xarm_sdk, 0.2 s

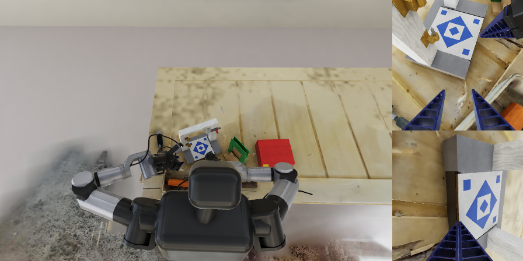R 411 -17 38, 58 37 -73, 68 28 68, 3. L 364 131 110, 44 -49 -75, -74 -67 0, 40. Camera -134 11 1269, 51 3 -86, 2 -100 -2
right.set_servo_cartesian([410.6, -16.5, 38.0, 137.0, -4.9, 117.4])
right.set_gripper_position(27)
left.set_servo_cartesian([364.1, 130.6, 110.5, -179.7, -41.2, -48.3])
left.set_gripper_position(331)

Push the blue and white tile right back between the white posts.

right.set_servo_cartesian([398.9, -28.0, 75.0, 136.3, -7.4, 116.1])
right.set_gripper_position(299)
left.set_servo_cartesian([363.8, 130.7, 110.2, -179.7, -41.2, -48.3])
